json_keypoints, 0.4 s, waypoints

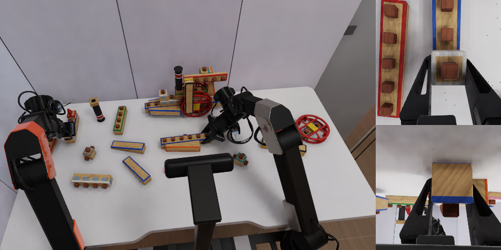R 396 -76 16, -2 64 -77, -100 -4 -1, 31. L 456 430 50, 52 2 -86, 2 -100 -1, 31. Camera -175 45 830, 62 -7 -78, -11 -99 0
{"right": {"points": [397.8, -153.1, 107.7, 421.4, -75.3, 15.8, 370.2, -77.2, 15.3]}, "left": {"points": [394.3, 427.0, 152.7, 456.9, 404.0, 49.7, 455.9, 455.1, 50.4]}}

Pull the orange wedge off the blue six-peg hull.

{"right": {"points": [397.7, -152.6, 117.3, 405.9, -75.2, 25.4, 385.9, -75.9, 25.2]}, "left": {"points": [394.3, 427.0, 152.7, 456.6, 419.6, 49.9, 456.2, 439.6, 50.2]}}
